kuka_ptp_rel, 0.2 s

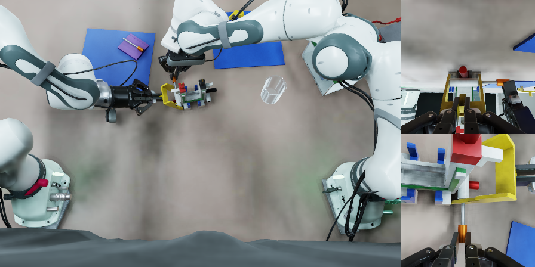R joints 28 59 33 -76 -7 126 -143, 386 94 39, -32 20 -93, -20 94 27, 12. L joints 34 41 -62 -152 -135 147 23, 284 144 71, 18 -89 -42, 98 20 0, 10. Camera -172 1 1146, 29 0 -96, 1 -100 1

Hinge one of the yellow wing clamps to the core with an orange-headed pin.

R: PTP_REL {A1 -0.25, A2 -0.70, A3 0.26, A4 -1.59, A5 0.00, A6 0.86, A7 0.34}
R: GRIP(0.0)
L: PTP_REL {A1 -0.05, A2 -0.07, A3 0.00, A4 0.00, A5 -0.04, A6 -0.05, A7 0.00}
L: GRIP(0.0)
